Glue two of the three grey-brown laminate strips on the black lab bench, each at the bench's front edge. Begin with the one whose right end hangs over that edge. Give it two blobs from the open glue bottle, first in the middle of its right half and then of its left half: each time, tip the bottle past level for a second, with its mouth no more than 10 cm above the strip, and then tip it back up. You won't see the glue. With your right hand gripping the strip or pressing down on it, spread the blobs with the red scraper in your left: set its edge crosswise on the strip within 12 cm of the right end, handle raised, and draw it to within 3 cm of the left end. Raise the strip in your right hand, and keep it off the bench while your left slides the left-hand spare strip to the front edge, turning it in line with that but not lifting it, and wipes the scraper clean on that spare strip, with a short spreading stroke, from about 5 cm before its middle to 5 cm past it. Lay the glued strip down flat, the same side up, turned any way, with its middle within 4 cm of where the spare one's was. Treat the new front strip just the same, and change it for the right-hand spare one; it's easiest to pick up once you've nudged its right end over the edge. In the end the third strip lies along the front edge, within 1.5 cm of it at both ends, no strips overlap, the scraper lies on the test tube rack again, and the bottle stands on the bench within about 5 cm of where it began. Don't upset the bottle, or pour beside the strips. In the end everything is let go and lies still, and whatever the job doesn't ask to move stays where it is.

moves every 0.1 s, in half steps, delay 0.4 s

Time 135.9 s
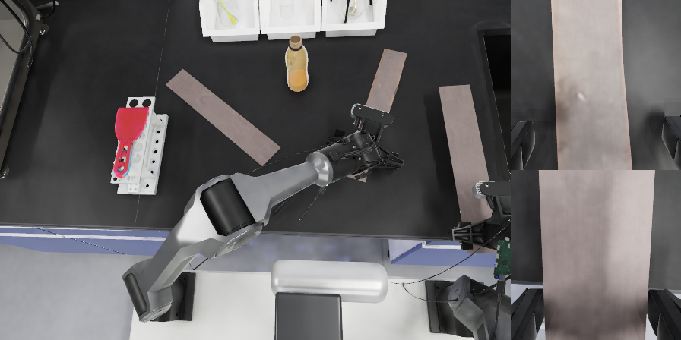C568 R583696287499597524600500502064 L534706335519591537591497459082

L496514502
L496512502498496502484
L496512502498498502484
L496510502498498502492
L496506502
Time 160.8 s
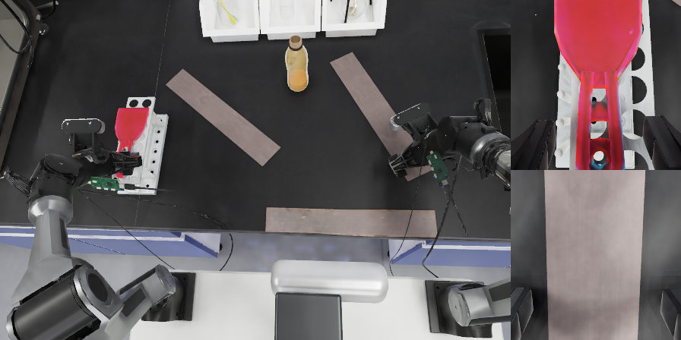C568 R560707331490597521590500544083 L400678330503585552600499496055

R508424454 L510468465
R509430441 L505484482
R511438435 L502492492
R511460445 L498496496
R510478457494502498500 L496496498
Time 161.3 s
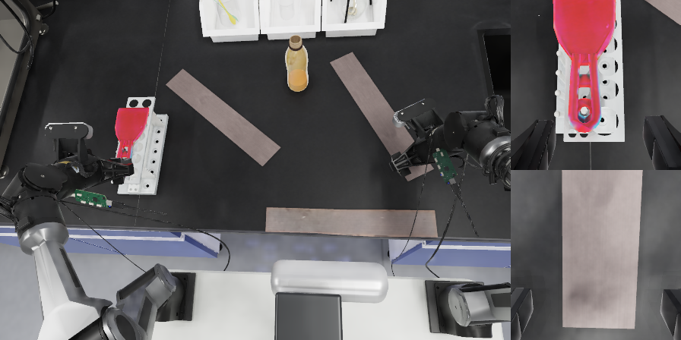C568 R560696328489597521590501545083 L403664320503585553600500495055

R509496474494502498500 L498496498
R507504482494502500500 L498496498
R505508488
R503508490
R503508490
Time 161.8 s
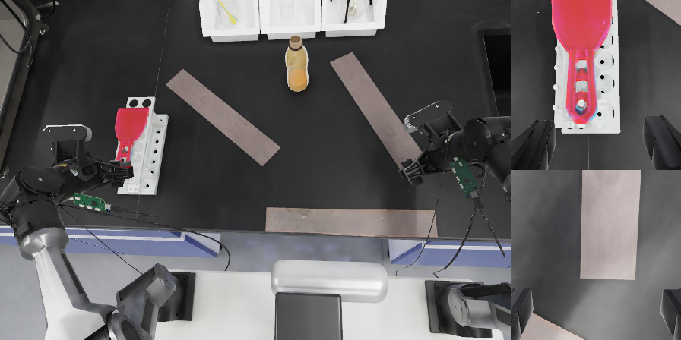C568 R561686321489597523589500545083 L404664319503585552600500495055

R503508490
R504508492
R502506494
R500502496
hold
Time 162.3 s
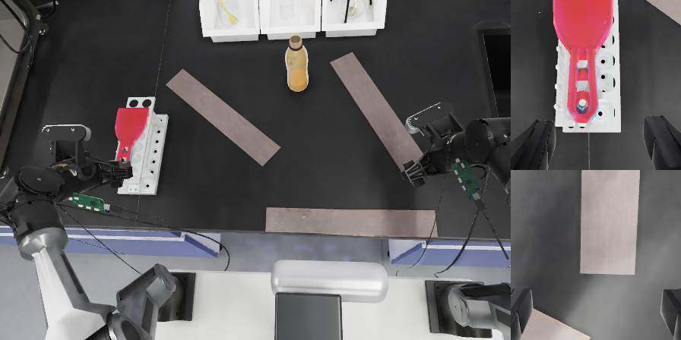C568 R561686320489597522589500545083 L404663319502585552600500495055

hold
hold
hold
hold
hold
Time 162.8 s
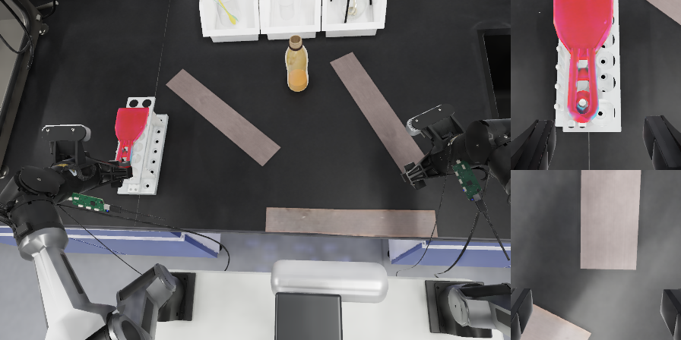C568 R562687319489597520590501544083 L404663319502585552600500496055

hold
hold
hold
hold
hold
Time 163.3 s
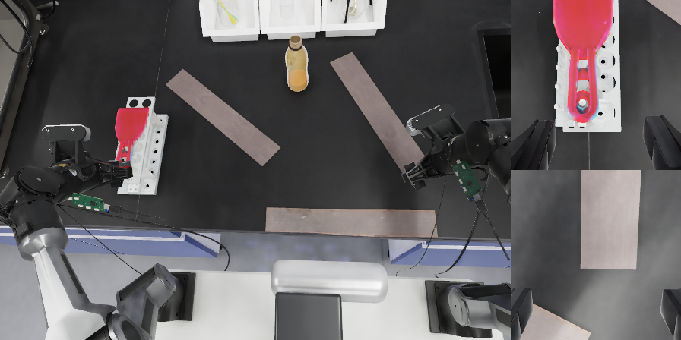C568 R562687319489597520590501544083 L404663319502585552600500496055

hold
hold
hold
hold
hold
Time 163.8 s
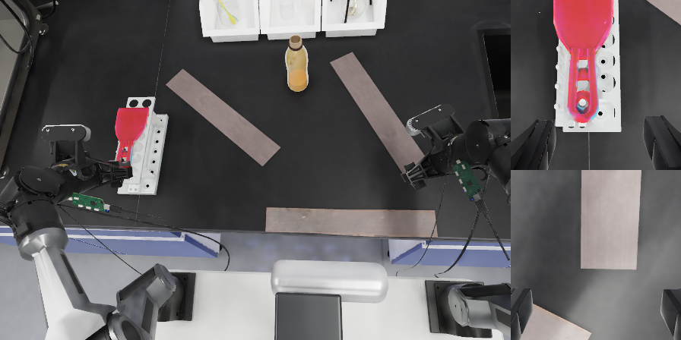C568 R562687319489597520590501544083 L404663319502585552600500496055

done
